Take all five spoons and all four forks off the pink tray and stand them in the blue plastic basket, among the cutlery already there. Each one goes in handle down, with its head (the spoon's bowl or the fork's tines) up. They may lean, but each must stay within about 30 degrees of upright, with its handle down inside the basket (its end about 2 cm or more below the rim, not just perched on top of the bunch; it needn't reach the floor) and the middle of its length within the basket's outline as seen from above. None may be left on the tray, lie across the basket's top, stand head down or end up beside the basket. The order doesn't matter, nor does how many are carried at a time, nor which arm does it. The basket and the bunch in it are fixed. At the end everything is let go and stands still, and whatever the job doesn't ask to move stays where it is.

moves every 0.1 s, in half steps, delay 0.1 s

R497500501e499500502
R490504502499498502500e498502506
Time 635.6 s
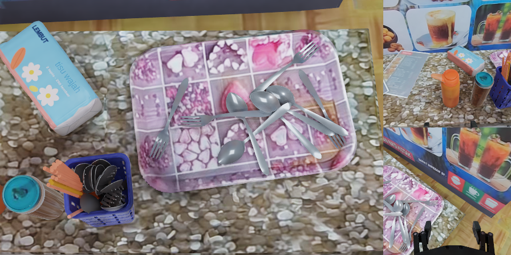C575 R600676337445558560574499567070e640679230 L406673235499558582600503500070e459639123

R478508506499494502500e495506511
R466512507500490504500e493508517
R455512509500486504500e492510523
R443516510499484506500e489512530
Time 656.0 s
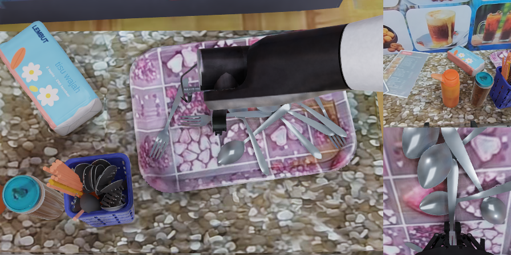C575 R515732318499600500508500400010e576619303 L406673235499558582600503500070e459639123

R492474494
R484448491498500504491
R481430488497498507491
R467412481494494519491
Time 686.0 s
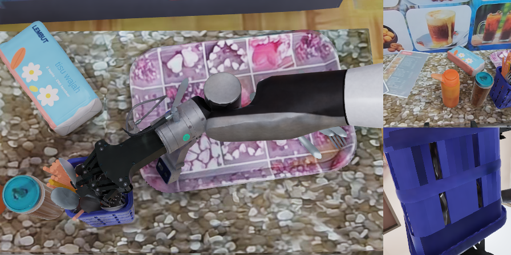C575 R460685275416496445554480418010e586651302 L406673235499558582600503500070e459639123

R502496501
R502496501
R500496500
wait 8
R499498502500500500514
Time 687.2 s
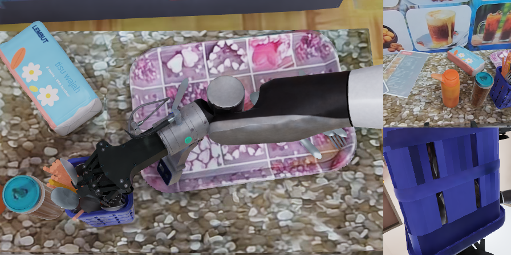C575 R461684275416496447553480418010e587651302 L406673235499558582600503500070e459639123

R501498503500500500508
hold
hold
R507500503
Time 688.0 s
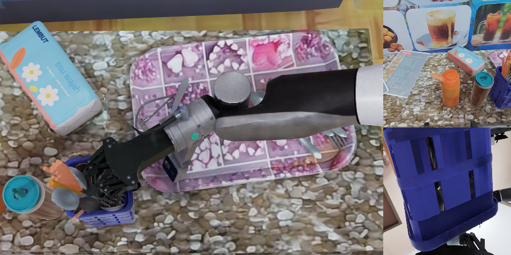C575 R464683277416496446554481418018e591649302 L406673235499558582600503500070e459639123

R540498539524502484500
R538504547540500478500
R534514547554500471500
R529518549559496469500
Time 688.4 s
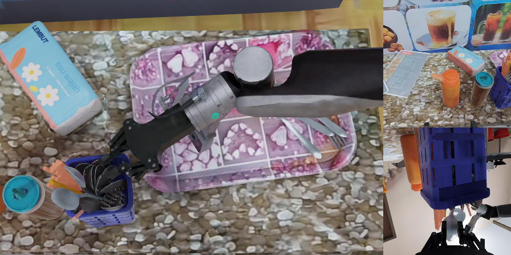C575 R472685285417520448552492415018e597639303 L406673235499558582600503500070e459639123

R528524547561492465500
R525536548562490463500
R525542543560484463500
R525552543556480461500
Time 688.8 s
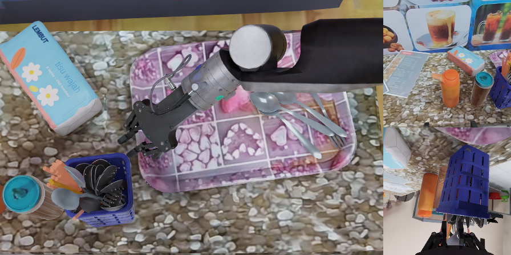C575 R479693295431561461558515420018e596623303 L406673235499558582600503500070e459639123

R525560543555478458500
R525566543554476456500
R526568542550474454500
R526570542545472452500
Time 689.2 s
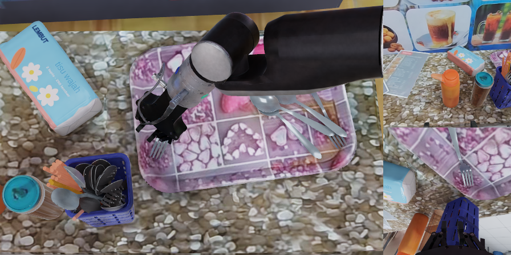C575 R485706304459590482576522439018e582612302 L406673235499558582600503500070e459639123

R527572542544472449500e374474465
R523564538538474453500e380488461
R520554535532474457500
R512540523519482471500
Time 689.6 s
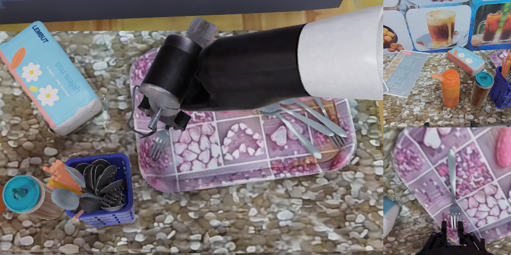C575 R491719313494600505591508460018e560608296 L406673235499558582600503500070e459639123

R507532509511490481500
R504516506506496492500
R500508500
hold
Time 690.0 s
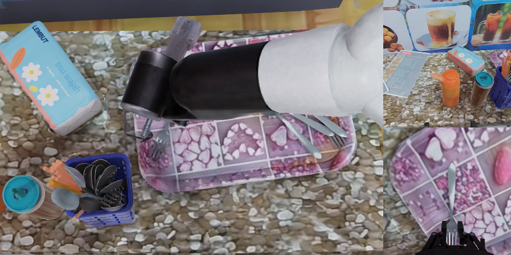C575 R492723315505599512594500467018e551611293 L406673235499558582600503500070e459639123

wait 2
R500510500
R500518500
R500530500501500498500
R500540500
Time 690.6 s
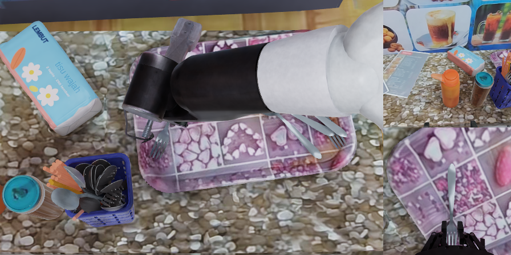C575 R492726316505599513594500467018e551612293 L406673235499558582600503500070e459639123

R500540496
R502536496
R501524498
R501516498
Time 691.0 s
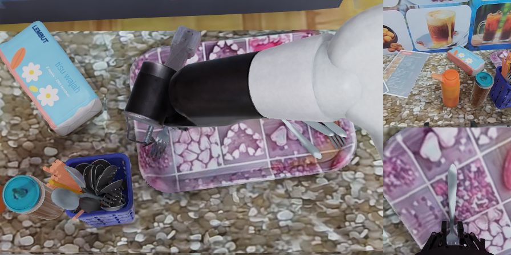C575 R492733316505599513594499467018e549617293 L406673235499558582600503500070e459639123

R498508499
R498504499
hold
hold
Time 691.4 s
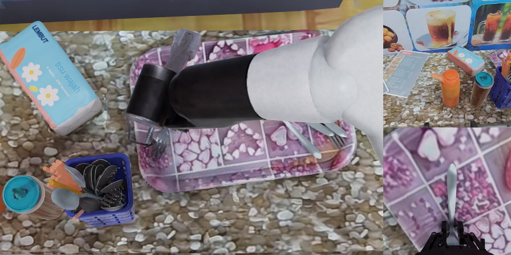C575 R492734315505599513594499467018e549618293 L406673235499558582600503500070e459639123

R498500499502498501482
R500500500502498501482
R500500500500500500492
R500500500500500500495
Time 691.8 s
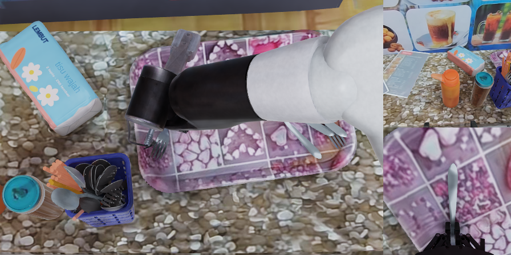C575 R492734315505599513594500467006e549618293 L406673235499558582600503500070e459639123

R500500500500500500495
R500500500500500500495
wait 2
R501494498
R501488498
R500464500
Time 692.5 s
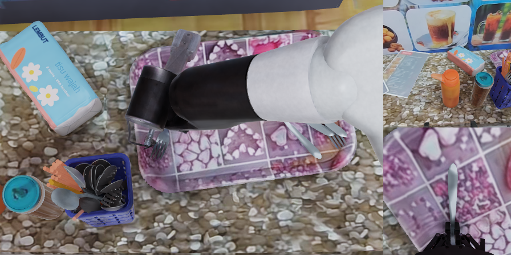C575 R492734315505599514595500468006e549617293 L406673235499558582600503500070e459639123

R498444499
R492414492495508515495
R492396483493512527495
R490380474487520545495
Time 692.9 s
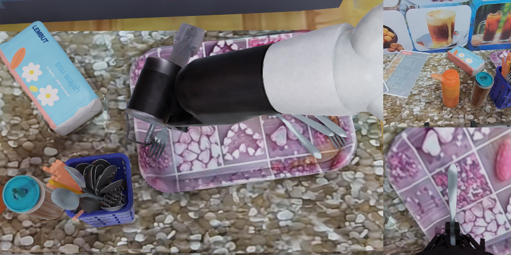C575 R492722313499599511593505465006e556609294 L406673235499558582600503500070e459639123

R485376459482526556495
R488384451475530563495
R486396446471530568495
R491410446464530567495e651526504
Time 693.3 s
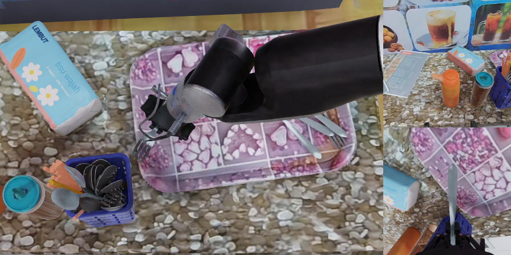C575 R488700304460592501577534445006e583601298 L406673235499558582600503500070e459639123

R492420444459526565495e634544497
R491426446455522563495
R492428442451520562495
R492430442448516560495
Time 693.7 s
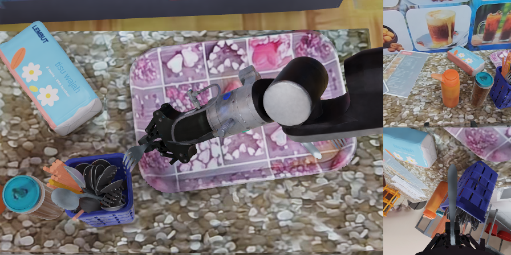C575 R485683292422561488546543422006e609610298 L406673235499558582600503500070e459639123

R492430444446510559495
R495442452450506550495
R497452457456504542495
R496466470468502530495
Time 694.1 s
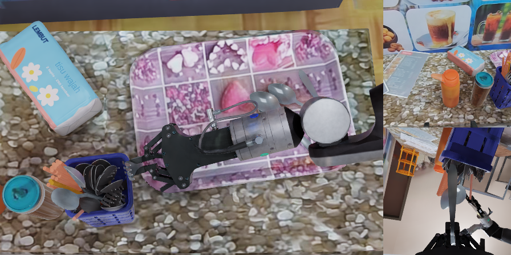C575 R483668281404518478526526407006e619624296 L406673235499558582600503500070e459639123

R498480480479500519495
R500490491492500509495
hold
hold
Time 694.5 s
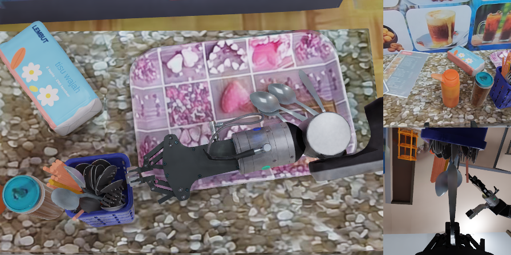C575 R483665277403504477523517404006e619629297 L406673235499558582600503500070e459639123

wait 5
R498504506498500499508
R496510509496500498500
R494522508
R492532508496500500500
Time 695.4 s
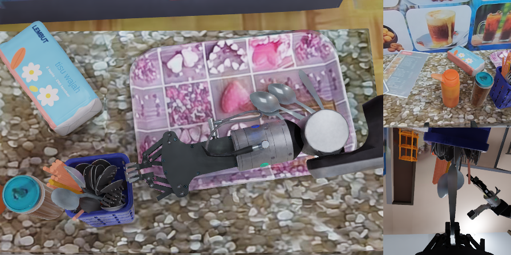C575 R482666278403504478523516404007e618630297 L406673235499558582600503500070e459639123

R492536503
R491536500
R491534500
R491534500
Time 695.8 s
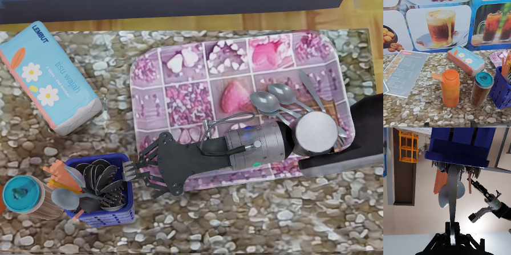C575 R480672279403503478522515404007e615633299 L406673235499558582600503500070e459639123

R493534501
R494532499
R491536496503500499500
R491538490504500500508
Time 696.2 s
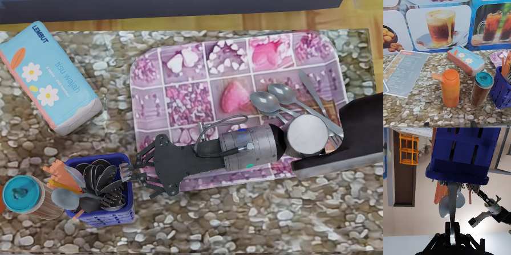C575 R478678280402503478522515404007e612636300 L406673235499558582600503500070e459639123

R492542483506500502500
R494544480509498504500
R495538481506498501500
R495528487504500500500
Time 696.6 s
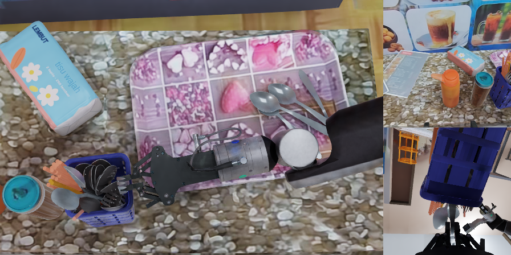C575 R477685277402502478522521405007e607640301 L406673235499558582600503500070e459639123

R497516492
R500508496
hold
hold
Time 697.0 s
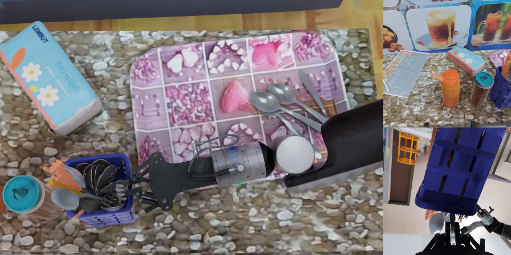C575 R476688276402503478522523405007e606642301 L406673235499558582600503500070e459639123

R502502501500500500523
R500502500500500500523
R500502500500500500516
hold
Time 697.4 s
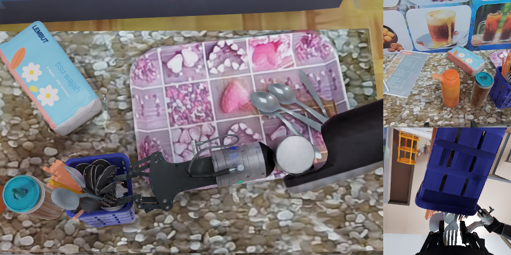C575 R476688276402502478522523405027e606642301 L406673235499558582600503500070e459639123

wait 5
R503502499
R504500500
R514498504
R522496505
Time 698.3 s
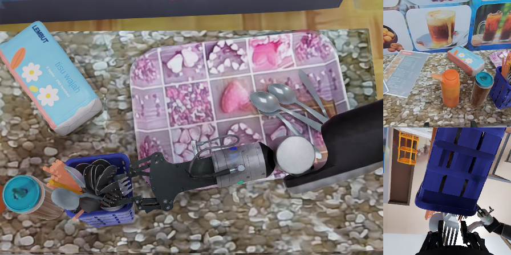C575 R477688276402502478522523405029e607641301 L406673235499558582600503500070e459639123

R541496511498500495500
R555494519498500490500
R569504537493504475500
R579516545490506463500
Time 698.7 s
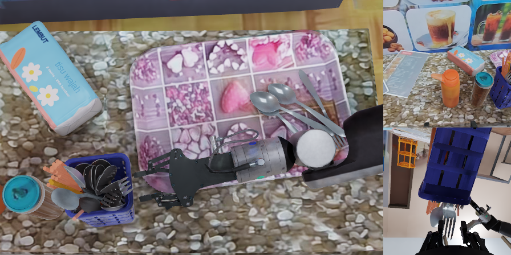C575 R486689278403509477524519405029e615637298 L406673235499558582600503500070e459639123

R586526557487508451500
R590538565484512441500
R591538568486516437500
R589538567488518438500e538478468
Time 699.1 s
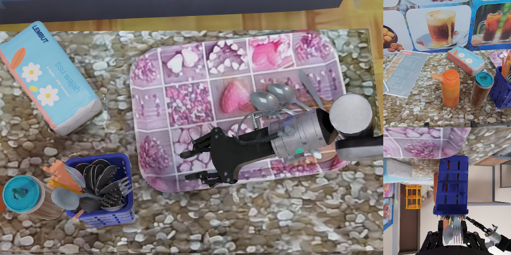C575 R504698288413544480521497402029e628627291 L406673235499558582600503500070e459639123

R587536566489520439500e522486479
R587540566489524439500
R586540563494526439500
R586542563498528438500
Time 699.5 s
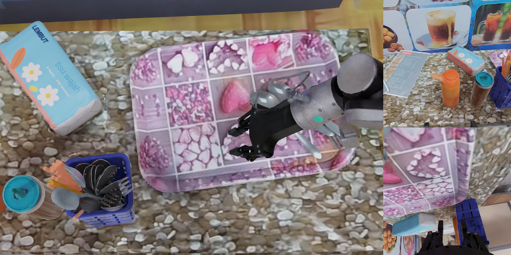C575 R524708301440579486500482402029e631623288 L406673235499558582600503500070e459639123

R587544562500530439500
R587546560502532440500
R578542551504528445500
R568538545504524451500
